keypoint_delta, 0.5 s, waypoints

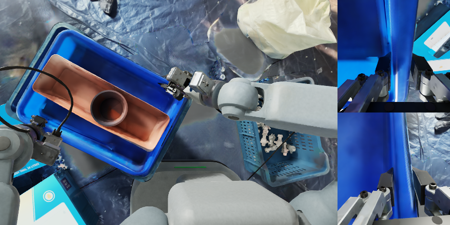R 53 727 116, -58 77 27, 45 2 90, 24. L -334 723 -36, -22 97 12, -47 0 -88, 23. Camera 1253, 11 99 1, 99 -11 0

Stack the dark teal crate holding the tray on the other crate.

R439507454506496526485495483 L432508456506498522485498482
